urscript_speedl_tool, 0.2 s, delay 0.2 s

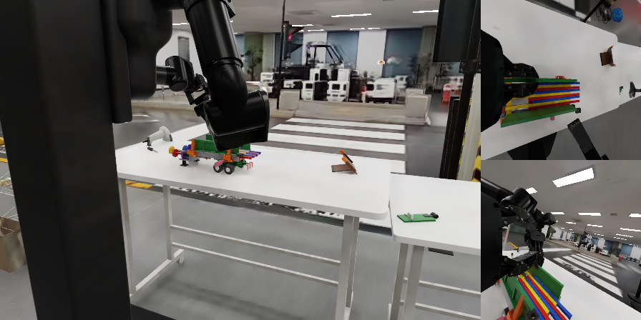R -71 172 1293, -6 4 100, 26 96 -2, 59. L -87 293 1402, 44 87 -23, -46 0 -89, 9. Camera 412, 0 27 96, 100 0 0

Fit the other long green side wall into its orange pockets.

speedl(in_tool([0.000, 0.000, 0.000, 0.00, 0.00, 0.00]), a=5) # right
rq_move(105) # right
speedl(in_tool([0.003, 0.000, 0.003, 0.00, 0.00, 0.00]), a=5) # left
rq_move(180) # left
